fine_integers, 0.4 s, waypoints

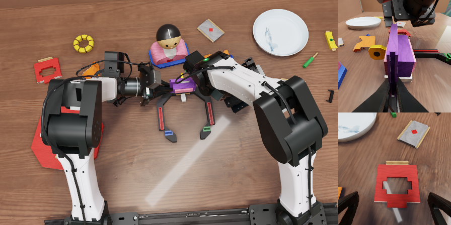R 375 -180 53, 25 -68 -69, -95 -32 -2, 92. L 389 45 45, 3 -96 -26, -100 -3 0, 9. Camera 30 52 850, 33 0 -94, -6 -100 -2
37532,-17956,5316,20603,-14930,8967,9208,38938,4473,4512,14280,-13849,10960,906

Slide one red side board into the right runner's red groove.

37189,-18066,5073,20602,-14786,8783,9309,38741,4439,4428,14253,-13770,10929,0
